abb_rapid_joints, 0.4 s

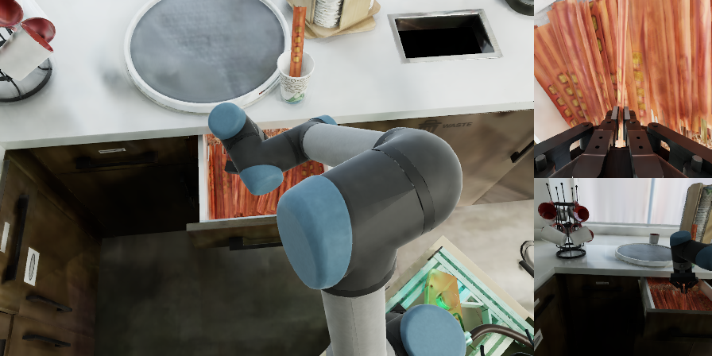R joints -193 -65 115 -141 -112 -139, 535 -80 -68, -5 -37 -93, 81 53 -26, 5. Camera 124 278 918, 34 -29 -90, -65 -76 0
MoveAbsJ [-192.9,-65.4,114.8,-141.2,-111.9,-138.8], vmax, fine, tool0;
g_MoveTo 4.6;

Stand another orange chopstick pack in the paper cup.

MoveAbsJ [-190.7,-73.8,129.2,-165.5,-112.5,-134.4], vmax, fine, tool0;
g_MoveTo 0.1;
